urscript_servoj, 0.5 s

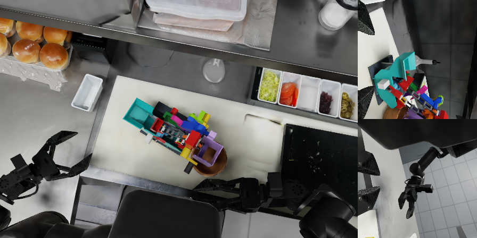R joints -6 -84 53 -132 -54 -16 48, 152 -57 301, -22 97 -12, 94 18 -28, 21. L joints 75 53 17 -108 41 -41 -26, 234 312 180, 74 -62 -26, -63 -78 5, 85. Camera 153 -9 1110, 23 6 -97, 23 -97 0
servoj([-0.1079, -1.4714, 0.9233, -2.3034, -0.9358, -0.2713, 0.8293]) # right
rq_move(198) # right
servoj([1.3168, 0.9277, 0.3008, -1.8824, 0.7234, -0.7112, -0.4482]) # left
rq_move(27) # left

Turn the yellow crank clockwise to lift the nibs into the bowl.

servoj([0.1565, -1.4215, 0.9890, -2.2964, -1.4257, -0.1907, 0.8059]) # right
rq_move(195) # right
rq_move(26) # left
